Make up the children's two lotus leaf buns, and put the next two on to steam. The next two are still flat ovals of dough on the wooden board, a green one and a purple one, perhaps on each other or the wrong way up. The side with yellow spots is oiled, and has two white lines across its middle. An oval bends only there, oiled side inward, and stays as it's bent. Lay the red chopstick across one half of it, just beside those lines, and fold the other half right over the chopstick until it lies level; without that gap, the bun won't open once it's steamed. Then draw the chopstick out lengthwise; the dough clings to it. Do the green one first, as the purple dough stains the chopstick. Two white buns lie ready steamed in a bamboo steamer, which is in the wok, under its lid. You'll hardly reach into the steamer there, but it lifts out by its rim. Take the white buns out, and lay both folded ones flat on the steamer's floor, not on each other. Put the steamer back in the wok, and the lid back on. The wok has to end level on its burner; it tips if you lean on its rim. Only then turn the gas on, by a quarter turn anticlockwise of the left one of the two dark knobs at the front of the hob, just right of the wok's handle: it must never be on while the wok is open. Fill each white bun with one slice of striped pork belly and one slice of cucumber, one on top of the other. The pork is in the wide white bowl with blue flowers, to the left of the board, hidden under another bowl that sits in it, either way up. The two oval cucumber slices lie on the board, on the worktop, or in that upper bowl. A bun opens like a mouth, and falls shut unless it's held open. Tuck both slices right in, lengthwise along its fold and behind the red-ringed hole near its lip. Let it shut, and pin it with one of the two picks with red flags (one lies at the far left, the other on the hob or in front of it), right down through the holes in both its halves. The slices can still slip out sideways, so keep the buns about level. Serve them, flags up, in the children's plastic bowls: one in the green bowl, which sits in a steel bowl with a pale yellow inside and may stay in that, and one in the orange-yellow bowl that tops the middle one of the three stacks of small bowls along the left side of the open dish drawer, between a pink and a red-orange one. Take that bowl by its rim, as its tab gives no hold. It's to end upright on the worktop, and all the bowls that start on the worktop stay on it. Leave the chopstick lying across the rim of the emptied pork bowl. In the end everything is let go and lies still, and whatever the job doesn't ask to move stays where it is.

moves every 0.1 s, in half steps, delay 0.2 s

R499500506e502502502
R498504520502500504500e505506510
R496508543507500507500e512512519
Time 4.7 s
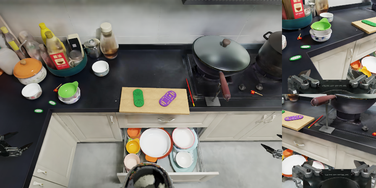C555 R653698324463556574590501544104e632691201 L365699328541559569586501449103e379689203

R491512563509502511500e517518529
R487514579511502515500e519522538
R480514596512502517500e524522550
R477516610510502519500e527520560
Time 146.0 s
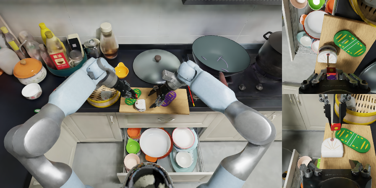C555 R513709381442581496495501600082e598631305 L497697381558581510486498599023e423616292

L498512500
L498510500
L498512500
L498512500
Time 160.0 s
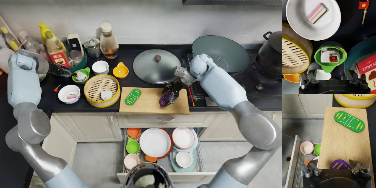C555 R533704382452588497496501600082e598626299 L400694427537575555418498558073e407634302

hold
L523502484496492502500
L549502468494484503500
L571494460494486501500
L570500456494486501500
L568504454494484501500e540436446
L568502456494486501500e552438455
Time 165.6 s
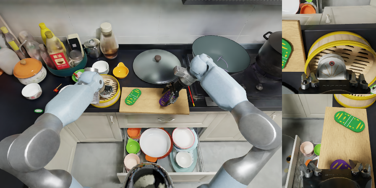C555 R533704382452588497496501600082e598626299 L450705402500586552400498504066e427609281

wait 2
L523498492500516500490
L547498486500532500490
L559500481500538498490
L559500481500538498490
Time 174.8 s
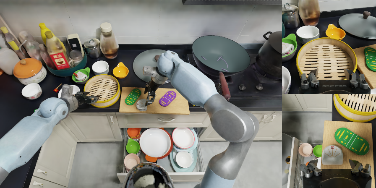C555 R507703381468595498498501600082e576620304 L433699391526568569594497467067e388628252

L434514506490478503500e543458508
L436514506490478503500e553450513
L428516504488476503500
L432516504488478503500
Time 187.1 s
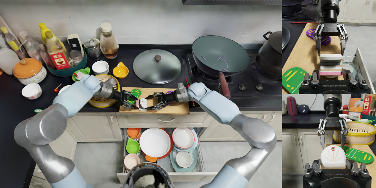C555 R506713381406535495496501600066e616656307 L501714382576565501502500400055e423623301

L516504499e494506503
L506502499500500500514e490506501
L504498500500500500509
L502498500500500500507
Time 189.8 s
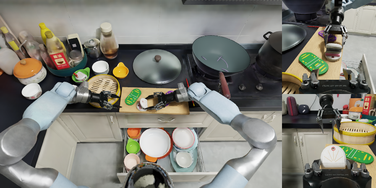C555 R506713381406535495496501600066e616656307 L471706379582555517520501402062e402625284

L453500492500488500500
L437502491500482500500
L423500491502478500500
L453500490502486500500
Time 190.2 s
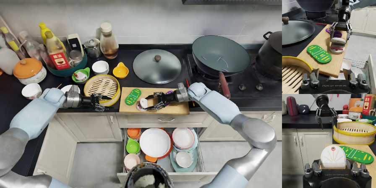C555 R506713381406535495496501600066e616656307 L459706378579555527531501405062e397625275

L453500492500486498500
L437502489500482498500
L423500491500478500500
L453500492500486500500
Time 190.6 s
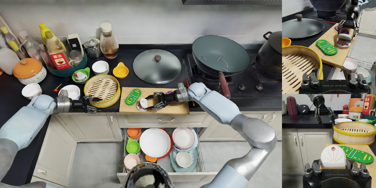C555 R506713381406535495496501600066e616656307 L447706377576554536543501410062e393625267

L453500492502486500500
L437502491500482500500
L425500490500480500500
L451500494500486500500
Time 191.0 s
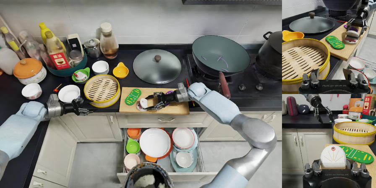C555 R506713381406535495496501600066e616656307 L436706375571554545553501415062e392625259

L451500492500486498500
L439500491502482498500
L425500490502478500500
L453500492500486500500
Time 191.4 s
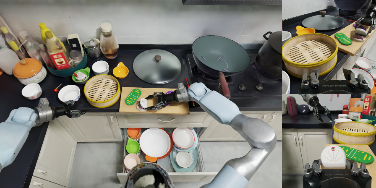C555 R506713381406535495496501600066e616656307 L423706374565554553563502422062e391625253

L451500494500486500500
L437500491500480498500
L425500490500478498500
L451500492500486500500
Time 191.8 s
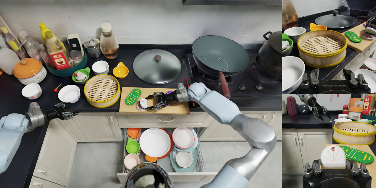C555 R506713381406535495496501600066e616656307 L412706373558553561572501430062e391624248

L449502494502486500500
L435502492502482500500
L423504491500478500500
L449500494500486500500
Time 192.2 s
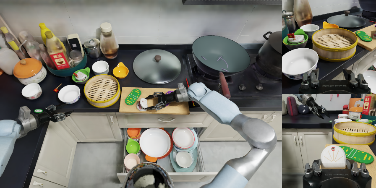C555 R506713381406535495496501600066e616656307 L400706371551553568579501439062e392624244

L449504492500486500500
L435508492502480500500
L423510491502478500500
L453506492500486500500
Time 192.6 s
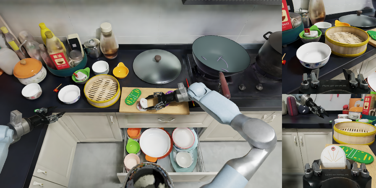C555 R506713381406535495496501600066e616656307 L386707370541552575587501451062e392624241

L451508494500486500500
L437510491500482500500
L425516488500478500500
L451510492502486500500
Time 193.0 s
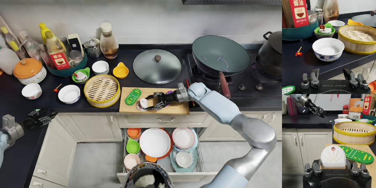C555 R506713381406535495496501600066e616656307 L376709368533553578592501460062e392624240

L451512492502486498500
L437514493500480498500
L429516490500480500500
L453512492500486500500
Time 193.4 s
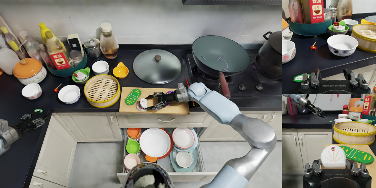C555 R506713381406535495496501600066e616656307 L364711367524552582596501472062e391625240

L459512493500488500500
L463510495500490500500
L463510495500490500500
L469508495500490500500
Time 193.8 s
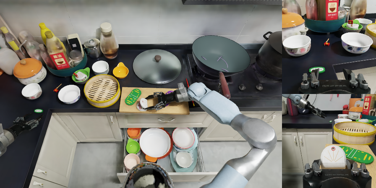C555 R506713381406535495496501600066e616656307 L355713366516552584598501481062e391625240

L476508496500492500500
L482508496
L484506497500496500500
L486506497
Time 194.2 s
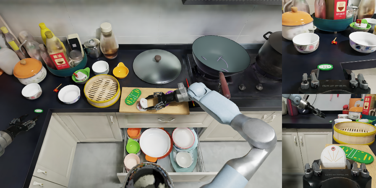C555 R506713381406535495496501600066e616656307 L350714365512551585599501486062e390626240

L488506497500496498500
L488506497
L488506497500496500500
L490504497
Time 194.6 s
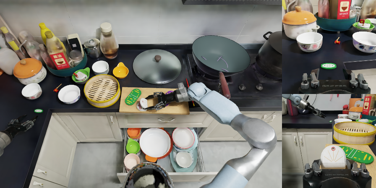C555 R506713381406535495496501600066e616656307 L347714365510551585599501488062e390627240

L496504498
hold
hold
hold
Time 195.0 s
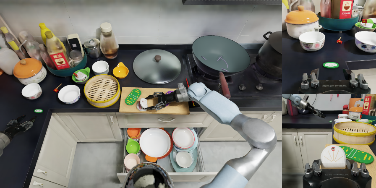C555 R506713381406535495496501600066e616656307 L346715364509551585599501489062e389628241

L502518526
L506532552
L510528543
L507520534
L503520534
L505524536
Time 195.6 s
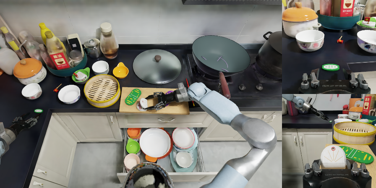C555 R506713381406535495496501600066e616656307 L347720373509551586599501490062e385631245

L503522530
L502512518
L501506508
hold
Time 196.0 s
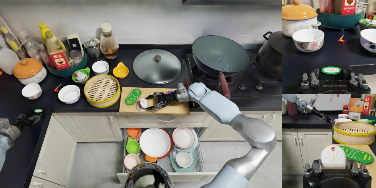C555 R506713381406535495496501600066e616656307 L348724378509551586599501489062e383634249

hold
hold
L500500500498500500460
L500500500500500500460
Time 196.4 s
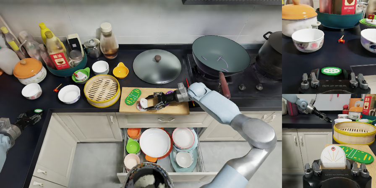C555 R506713381406535495496501600066e616656307 L348724379509551586599501489062e383634249

L500502498500500500460
L500502498500500500460
L500502498500500500460
L500502498500500500460
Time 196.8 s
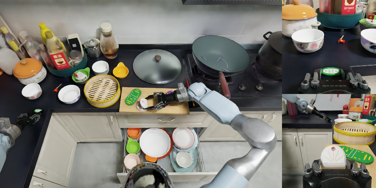C555 R506713381406535495496501600066e616656307 L348724379509551586599501489050e383634249

L500476498
L500452498
L500458500
L500482502
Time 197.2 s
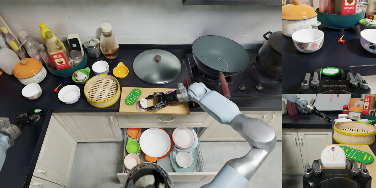C555 R506713381406535495496501600066e616656307 L348720378509552585599500489050e384633249

hold
hold
L530488501500510498490
L558476503500518498490
L571470504502520500490
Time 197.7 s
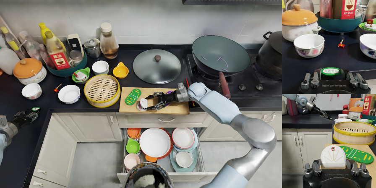C555 R506713381406535495496501600066e616656307 L350718379511551585599500487050e385631248

L544480502502512502490
L544482502500514500490
L558476501500518500490
L569470504502520500490
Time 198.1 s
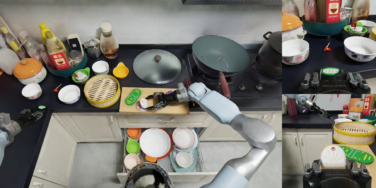C555 R506713381406535495496501600066e616656307 L361714379521551583597500476050e387629247

L544482502502512500490
L544482502500514500490
L560478501500518500490
L571470504502520500490
